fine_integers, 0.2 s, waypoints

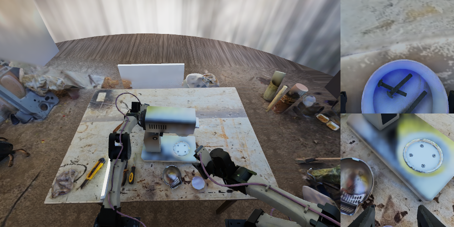R 253 -70 179, 53 55 -64, 72 -69 0, 36. L 677 254 25, 64 -24 -73, -34 -94 0, 88. Camera -86 46 924, 66 2 -75, 2 -100 -1
25328,-7045,17934,-23705,-10107,-11147,3601,67696,25402,2492,27635,-4895,10951,8828

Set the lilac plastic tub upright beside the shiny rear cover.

25310,-7027,17877,-23754,-10009,-11079,3648,67814,25167,2022,27613,-4858,11126,8940
